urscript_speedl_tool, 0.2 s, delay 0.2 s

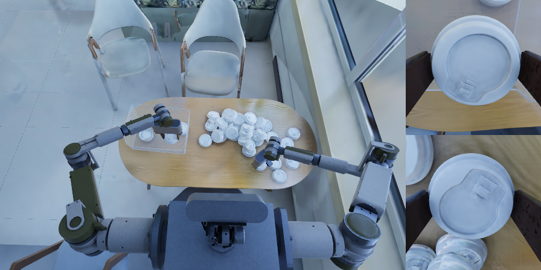R 306 1223 412, -1 100 0, -78 -1 -63, 73. L -191 1151 541, 3 100 1, 100 -3 -9, 77. Camera 1268, -1 90 43, 100 1 0

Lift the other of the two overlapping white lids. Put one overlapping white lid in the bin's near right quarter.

speedl(in_tool([0.000, 0.000, 0.000, 0.00, 0.00, 0.00]), a=5) # right
rq_move(155) # right
speedl(in_tool([-0.006, -0.015, 0.049, 0.00, 0.00, 0.00]), a=5) # left
rq_move(142) # left
